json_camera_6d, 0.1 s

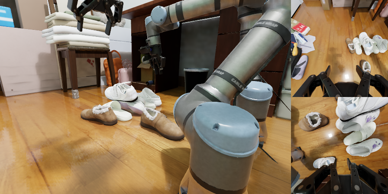R 84 -157 924, 17 95 27, -57 -13 81, 40. L -156 -195 437, -35 77 53, 68 -18 71, 88. Camera 339, 0 -97 -26
{"right": {"position": [0.084, -0.157, 0.924], "rotation": [-0.805, 0.291, -0.516, -0.569, -0.133, 0.812], "gripper": 0.040}, "left": {"position": [-0.156, -0.195, 0.437], "rotation": [-0.646, -0.610, 0.459, 0.679, -0.184, 0.710], "gripper": 0.088}}

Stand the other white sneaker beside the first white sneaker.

{"right": {"position": [0.020, -0.144, 0.905], "rotation": [-0.948, 0.207, -0.241, -0.289, -0.246, 0.925], "gripper": 0.040}, "left": {"position": [-0.156, -0.195, 0.437], "rotation": [-0.646, -0.610, 0.459, 0.679, -0.184, 0.710], "gripper": 0.088}}
